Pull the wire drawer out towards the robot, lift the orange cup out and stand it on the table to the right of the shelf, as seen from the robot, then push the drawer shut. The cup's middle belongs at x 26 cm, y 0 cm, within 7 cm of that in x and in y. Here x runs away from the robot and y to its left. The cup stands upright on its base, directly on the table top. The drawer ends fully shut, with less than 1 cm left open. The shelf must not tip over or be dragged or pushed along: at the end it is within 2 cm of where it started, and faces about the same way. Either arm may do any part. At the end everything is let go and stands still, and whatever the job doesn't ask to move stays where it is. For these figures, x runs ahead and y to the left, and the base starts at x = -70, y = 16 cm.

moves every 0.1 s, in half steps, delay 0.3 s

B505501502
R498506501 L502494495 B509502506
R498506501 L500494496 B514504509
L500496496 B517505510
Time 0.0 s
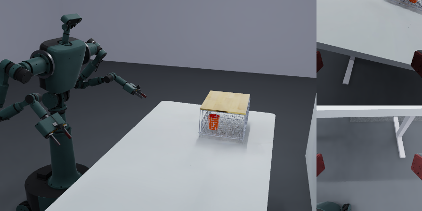C520 R379692641564573474462500407086e271676670 L476693825581547466476473407087e350681868 E500538

L500496496 B518505511
L500496496 B518505511
B518505512
B518505512
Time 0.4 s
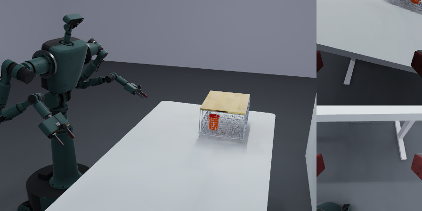C520 R385692641564573475464500407086e276676669 L479693827582547467478474406087e352681868 E500538

B518506512
B519506512
B519506511
B519505511
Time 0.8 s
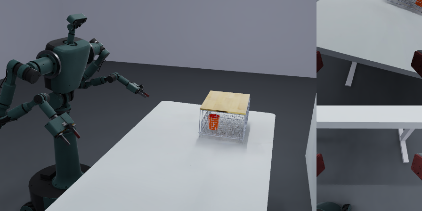C520 R392692642565573476466500406086e282676668 L482693830582547469479474406087e354681868 E500538

B518505511
B518505512
B518505512
B518505512
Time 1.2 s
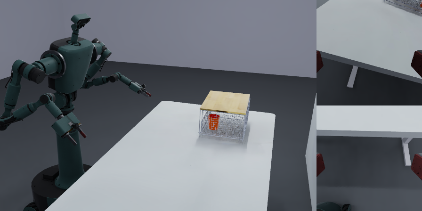C520 R401692643565573478468500405086e291676666 L486693833583547471482474405087e358681868 E500538

B518505512
B518505511
B518505511
B518506511
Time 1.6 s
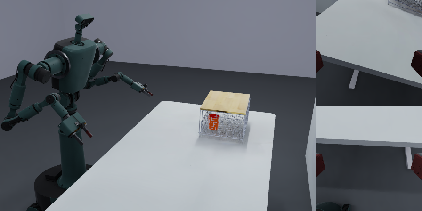C520 R409692644566573480470500405086e298676665 L490693836584547473484474405087e360681869 E500538

B519506512
B519506512
B519505512
B518505512
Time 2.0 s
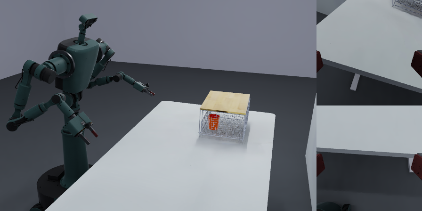C520 R416692646566573481472500404086e305676664 L493693839584547474486474405087e363681869 E500538

B518505511
B518505511
B518505512
B518505512
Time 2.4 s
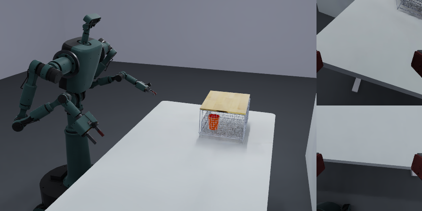C520 R425692647567573483475500403086e314676663 L497693843585547477489474404087e366681869 E500538

B518505512
B518505511
B519505511
B519505511
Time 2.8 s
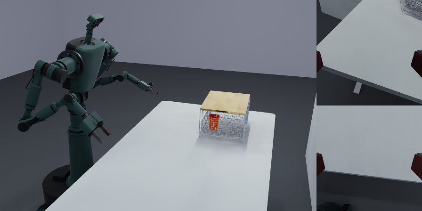C520 R433692649567573484477500403086e321676662 L500693847586547479491474404087e369681870 E500538

B519505512
B519506512
B518506512
B518506512
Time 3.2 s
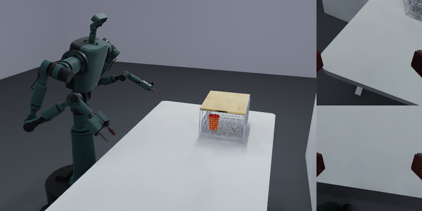C520 R441692651567573486479500402086e329676661 L504693850586547481493474404087e372681870 E500538

B518505511
B518505511
B518505511
B518505512
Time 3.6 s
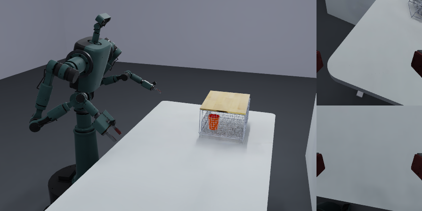C520 R449692654568573487481500402086e336676661 L507693854586547483495474404087e375681871 E500538

B518505512
B519505512
B519505512
B519505511
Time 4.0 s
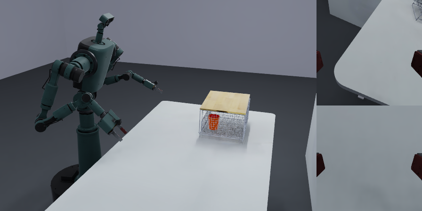C520 R456692656568573489483500401086e343676661 L510693857587547484497474404087e377681871 E500538

B519505511
B518505511
B518505512
B518505512
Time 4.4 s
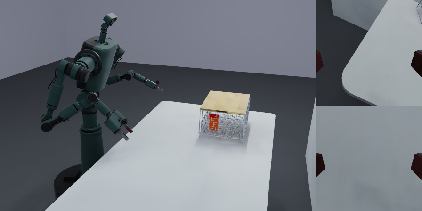C520 R465692659568573490486500401086e352676661 L513693861587547487500474404087e380681872 E500538

B518505512
B518505512
B518505511
B519505511
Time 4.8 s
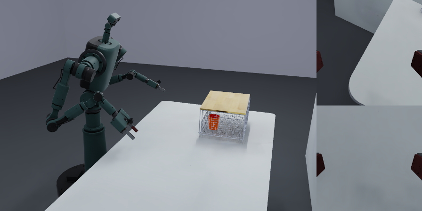C520 R471692661568573492488500401086e358676661 L516693864587547488502474404087e383681873 E500538

B519505511
B519505512
B519505512
B518505512
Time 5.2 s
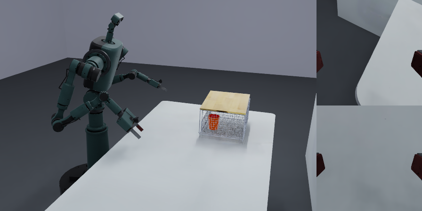C520 R480692664568573494491500400086e367676661 L519693869588547491504474404087e386681874 E500538

B518505512
B518505511
B518505511
B518505511
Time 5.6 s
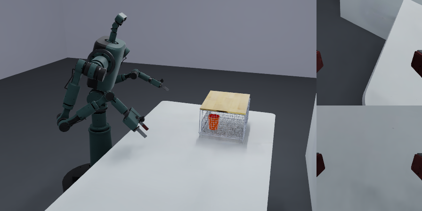C520 R487692667569573495493500400086e374676662 L522693872588547493506474404087e388681874 E500538

B514504508
B509503505
hold
hold
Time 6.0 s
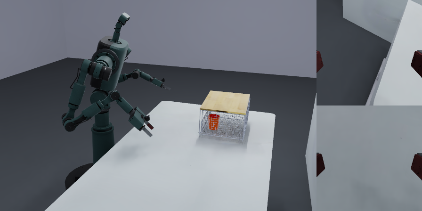C520 R494692670569573496495500400086e381676662 L524693876588547494508474404087e391681875 E500538

hold
hold
L508498486502502500460
L517494471502504498460
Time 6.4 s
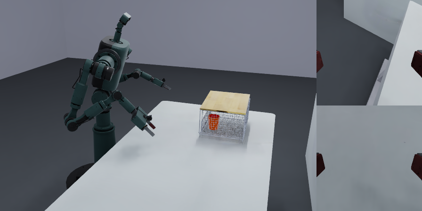C520 R496692671569573497495500400086e383676663 L525693877588547495509474404087e392682875 E500538

L528490449504506496460
L536490433506508494460
L543486419506508492470
L549482408506510492487
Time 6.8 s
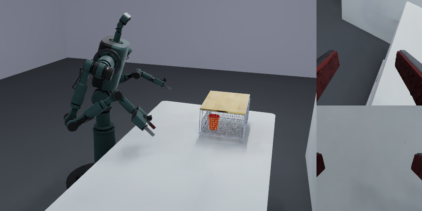C520 R496692671569573497495500400086e383676663 L528691871589546493505475403041e396683872 E500538

L551480404506512492495
L551482406508510494500
L553482404508510494500
L553480404506512492500
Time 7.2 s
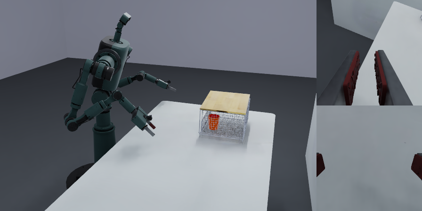C520 R496692671569573497496500400086e383676663 L537690855590542489498479402013e404685862 E500538

L551480404506512492500
L553482404508510492500
L553482404508510492500
L551482402506512492500
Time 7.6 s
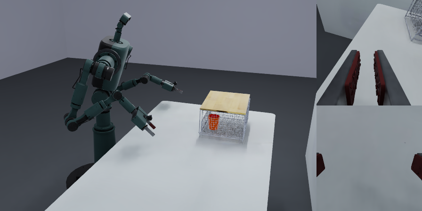C520 R496692671569573497496500400086e383676663 L548686833591539483489485402012e415686852 E500538

L551482402508512492500
L551482404508512492500
L551482404506512494500
L551482408506510492500
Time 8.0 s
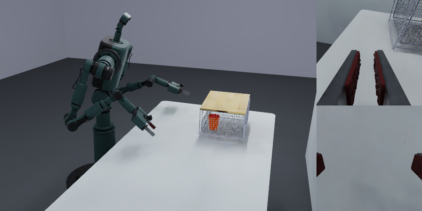C520 R496692671569573497496500400086e383676663 L559683812591534478479492403012e427685843 E500538

L545482418506508492500
L536484435506508494500
L525490455504506496500
L515492473
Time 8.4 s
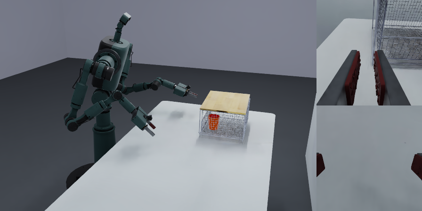C520 R496692671569573497496500400086e383676663 L571680789591530471470499405012e439680835 E500538

L508498488
L502498498
hold
hold
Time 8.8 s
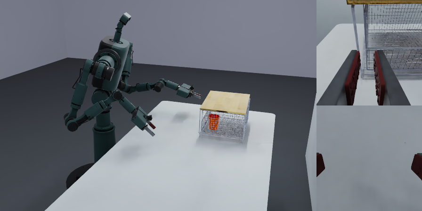C520 R496692671569573497496500400086e383676663 L575678783591529469467501406012e444678831 E500538

hold
L514496496
L528494491
L540490489
L548490486
L538494489
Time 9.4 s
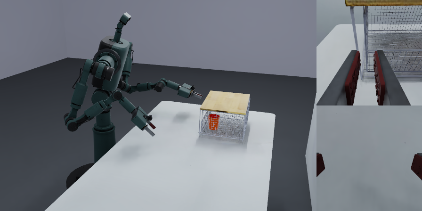C520 R496692671569573497496500400086e383676663 L578677782591529469467501405012e447676830 E500538

L526496493
L512498498
hold
hold
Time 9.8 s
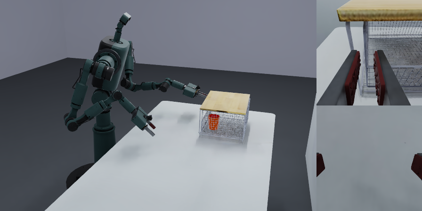C520 R496692671569573497496500400086e383676663 L586677780591529469467501405012e454673829 E500538

hold
L508500496
L518502491
L524502491
L528502491
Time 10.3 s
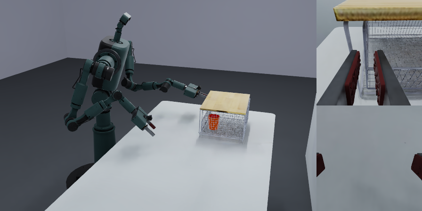C520 R496692671569573497496500400086e383676663 L586677779591529469467501405012e455672829 E500538

L526502491
L524500493
L514500498502500500488
L502498500502500500488
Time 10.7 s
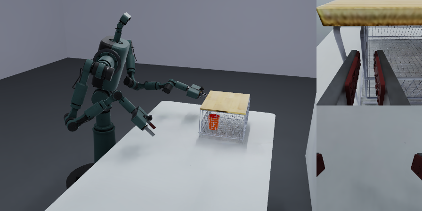C520 R496692671569573497496500400086e384676663 L592678777591529469468501405012e460670828 E500538

hold
hold
hold
hold
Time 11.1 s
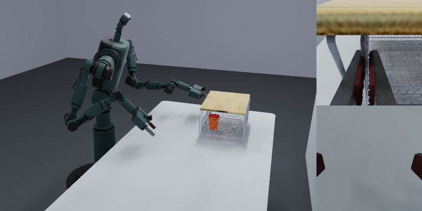C520 R496692671569573497496500400086e384677663 L594678777591529469468500405003e462669827 E500538

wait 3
R508486514500502500460 L488500504
R517472525500504502460 L476500509
R530452545498506502463e636550491 L462504513
R540436561498506502481e690552505 L453504516
R551422572496506500492 L447506518
R559412576498510500500 L443508520
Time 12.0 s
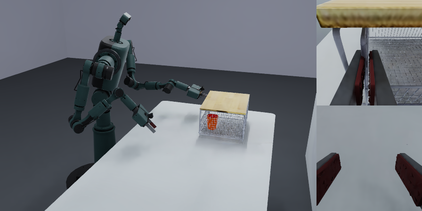C520 R498689675567574495493500400048e396681666 L590678778591530469468500405003e458670828 E500538

R559412586498508502500e726466610 L441508520
R559412588498508502500e686440606 L441506518
R565428594498508500500 L443506518
R568444602500510502500 L443506520
